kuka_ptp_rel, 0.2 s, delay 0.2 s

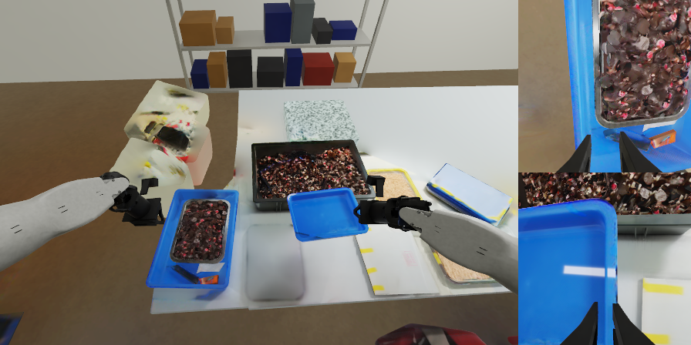R joints -32 -58 59 101 -96 -27 -30, 592 -241 167, 55 24 -80, 11 -97 -22, 11. L joints 61 65 -89 -87 115 50 -21, 569 380 154, 13 -21 -97, -5 -98 20, 22. Torso joints -223. Base. Camera 158 61 848, 66 1 -75, 0 -100 -1

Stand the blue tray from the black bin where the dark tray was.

R: PTP_REL {A1 3.39, A2 -2.64, A3 -1.16, A4 3.05, A5 -0.63, A6 2.21, A7 -0.89}
R: GRIP(0.0)
L: GRIP(21.5)
